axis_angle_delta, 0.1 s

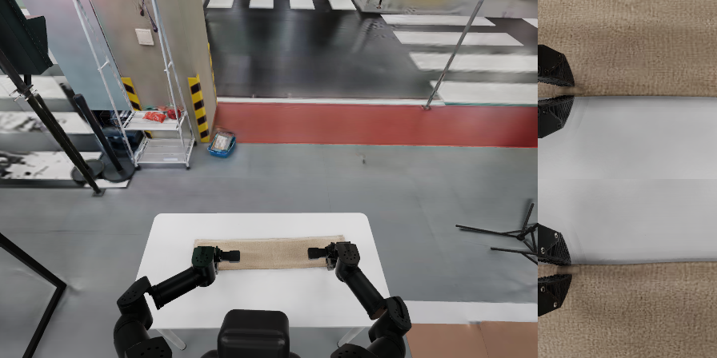R 528 -328 24, 16 1 -99, 99 6 16, 9. L 493 215 23, 16 1 -99, -98 -6 -16, 9. Camera -49 -32 1324, 65 1 -76, 2 -100 1

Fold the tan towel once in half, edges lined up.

right rotation: 0.62 -0.55 -0.56 0.1; gripper: 0.0
left position: 0.0 0.0 0.0; gripper: 0.0
